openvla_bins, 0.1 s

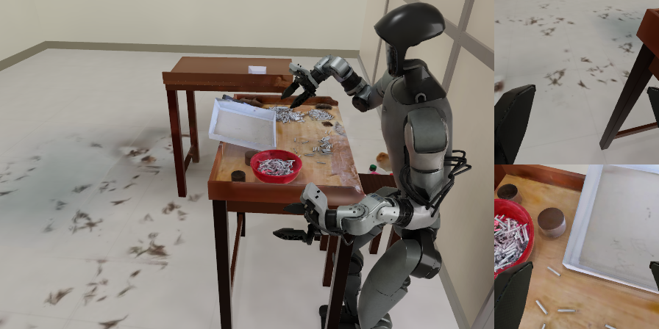R 136 -209 1261, -75 65 15, -24 -47 85, 82. L 84 132 895, -88 7 46, 36 -52 77, 82. Camera 671, -1 -85 -53

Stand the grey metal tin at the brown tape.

125 132 126 128 128 128 255 128 128 128 128 128 128 255
